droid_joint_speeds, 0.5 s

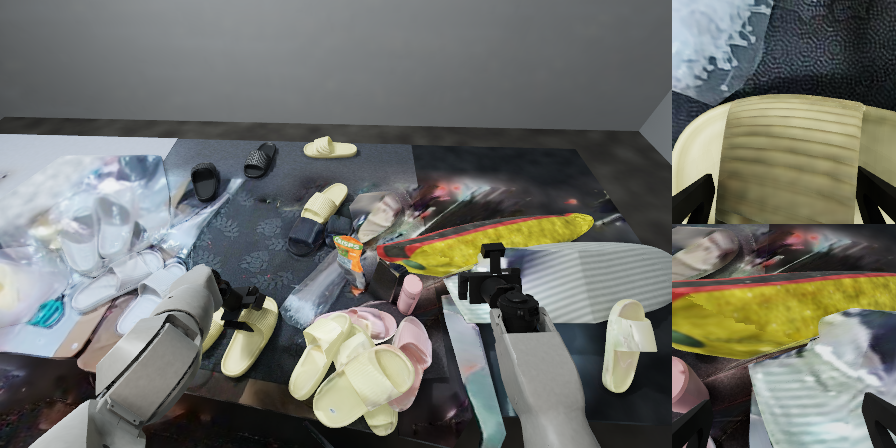R joints 5 -7 -1 100 0 -42 0, 605 -288 289, 80 -8 -59, 0 -99 13, 89. L joints 43 18 -44 -7 -29 -40 55, 608 314 51, -4 -47 -88, -98 19 -6, 83. Torso joints -52. Base. Camera 159 59 989, 66 1 -75, 1 -100 -1

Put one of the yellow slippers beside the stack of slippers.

[0.00, 0.00, 0.00, 0.02, 0.00, -0.02, 0.00, 0.01, -0.05, 0.05, -0.04, -0.17, 0.06, 0.09, 0.05, 0.36, 0.000, 0.000, 0.000, 0.000]
